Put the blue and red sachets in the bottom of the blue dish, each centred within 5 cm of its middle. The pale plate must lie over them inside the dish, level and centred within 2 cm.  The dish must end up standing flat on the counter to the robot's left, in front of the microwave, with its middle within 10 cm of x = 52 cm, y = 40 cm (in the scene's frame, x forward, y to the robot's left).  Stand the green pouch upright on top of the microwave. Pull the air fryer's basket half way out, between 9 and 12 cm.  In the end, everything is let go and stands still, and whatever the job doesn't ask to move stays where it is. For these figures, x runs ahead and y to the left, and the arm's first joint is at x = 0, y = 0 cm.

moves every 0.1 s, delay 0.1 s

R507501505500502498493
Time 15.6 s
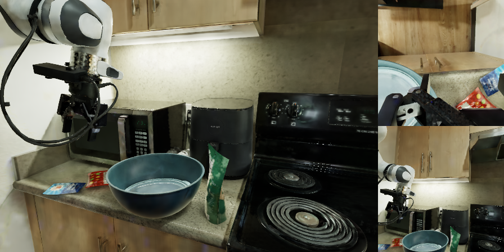C513 R425547388480598491409485538087e425440282

R515501509500503497493
R534502521501508493476
R552503533501512489481
R568504544501516485461
R575506550501518484471
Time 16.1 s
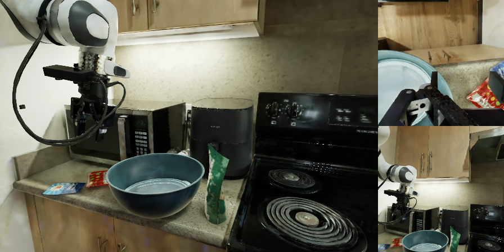C513 R434548392486599494411490544063e426440285

R571506550501518485465
R565507547501516486474
R549505538500513489477
R537503530500510492487
R522500520500506495500
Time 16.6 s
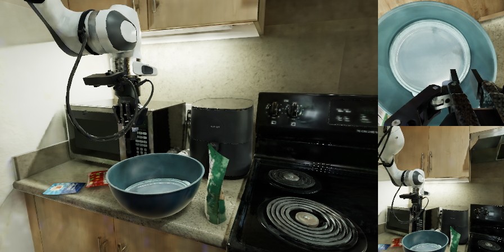C513 R457550405502600495420504560020e431441298

R513499513500504496500
R508498508501503497500
R507497505501502498500
R506497504
R506497504
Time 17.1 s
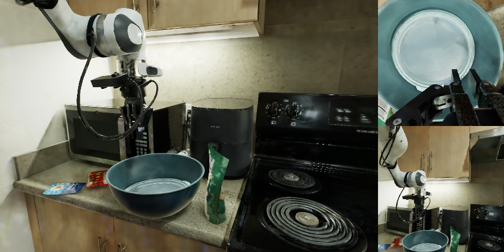C513 R460550408504600495422506563018e432442302

R505498503
R504499502
R503500502
R501501501
hold
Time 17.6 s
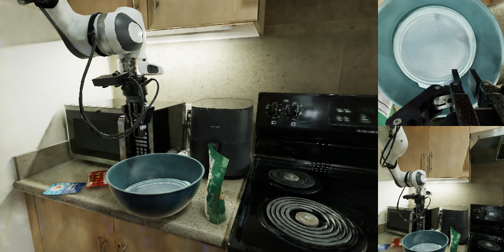C513 R462550409505600496423506564018e432442302

hold
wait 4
R504505496499501499500
R509511491498502497500
R520526480495506495500
R529539469493508493500
